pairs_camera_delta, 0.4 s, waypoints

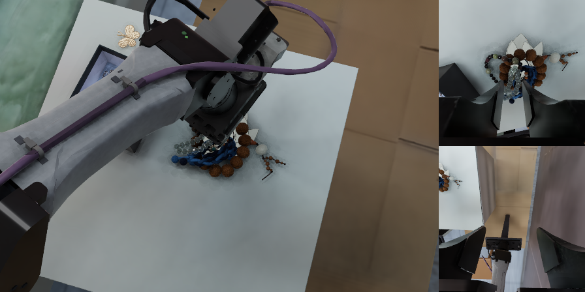R 294 67 449, 11 -21 97, 97 25 -6, 87. L -11 -29 738, 18 10 98, 77 61 -20, 30. Camera 755, 0 -26 -97

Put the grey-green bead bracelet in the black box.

R: position x=+0 y=+0 z=+0 | L: position x=+2 y=+5 z=+9 rotation rx=-0.9 ry=+1.2 rz=+1.2 grip=+1
